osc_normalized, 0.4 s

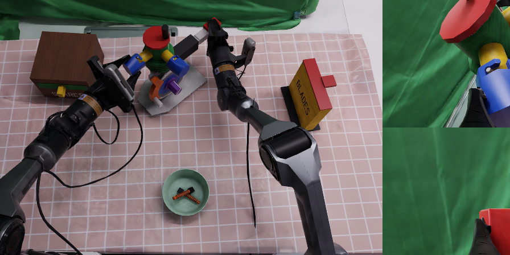R 627 -66 118, 97 23 0, 0 0 -100, 42. L 440 136 211, 83 -51 -24, -51 -49 -71, 35. Camera 10 -3 912, 37 -1 -93, 1 -100 1

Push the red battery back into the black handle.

[-0.132, 0.144, -0.003, -0.002, 0.000, 0.007, 1.00, 0.023, -0.009, 0.000, 0.000, 0.000, 0.000, 1.00]
